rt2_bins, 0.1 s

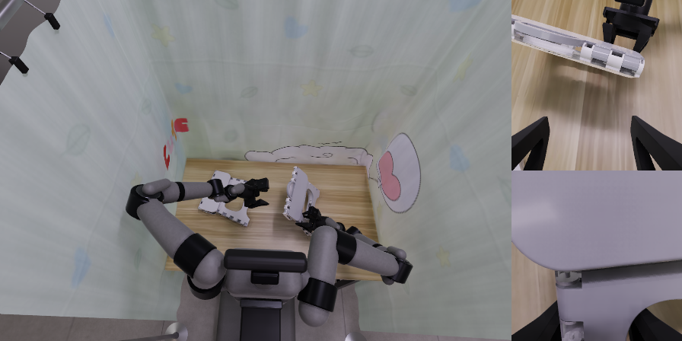R 315 -169 121, 22 87 -44, 96 -26 -5, 42. L 344 -6 293, 9 -77 -63, -99 -11 -1, 57. Camera -119 22 1350, 49 2 -87, 5 -100 1

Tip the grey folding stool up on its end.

0 121 130 129 142 126 125 255 123 121 110 116 133 117 90
